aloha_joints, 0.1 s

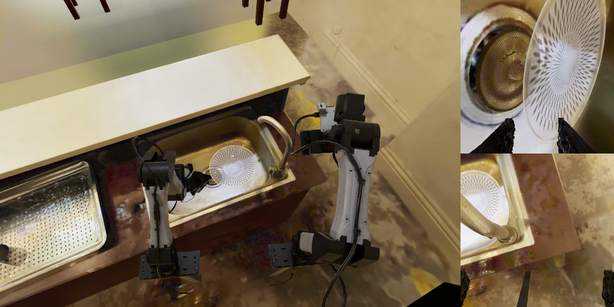R joints -14 76 98 -83 -6 -13, 273 -278 308, 48 -1 -88, 0 -100 1, 94. L joints -3 141 44 46 39 -49, 372 97 -123, 44 -67 -60, 31 -51 80, 33. Camera -113 10 963, 49 -2 -87, -8 -100 -2
[-0.060, 2.464, 0.763, 0.803, 0.688, -0.861, 0.35, -0.247, 1.328, 1.705, -1.457, -0.097, -0.229, 1.00]

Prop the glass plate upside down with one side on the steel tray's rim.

[-0.060, 2.467, 0.753, 0.801, 0.688, -0.869, 0.34, -0.247, 1.328, 1.705, -1.457, -0.097, -0.229, 1.00]
